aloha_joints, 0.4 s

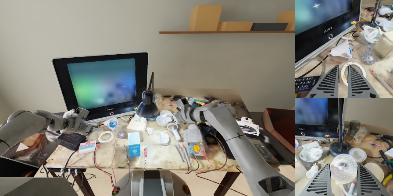R joints -74 -19 -9 -111 6 -63 25, 401 -128 120, 70 38 -61, 48 -88 0, 80. L joints 82 56 4 -98 -35 46 -30, 339 340 77, 60 -35 -72, -50 -87 1, 27. Base. Camera -240 25 642, 86 -1 -50, -1 -100 0
[1.440, 0.977, 0.062, -1.719, -0.611, 0.801, -0.531, 0.22, -1.287, -0.326, -0.154, -1.934, 0.102, -1.103, 0.428, 0.67, 0.000, 0.000, 0.000]

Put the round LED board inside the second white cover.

[1.440, 0.977, 0.062, -1.719, -0.611, 0.801, -0.531, 0.23, -0.989, -0.367, -0.358, -1.676, 0.102, -1.231, 0.542, 0.61, 0.000, 0.000, 0.000]
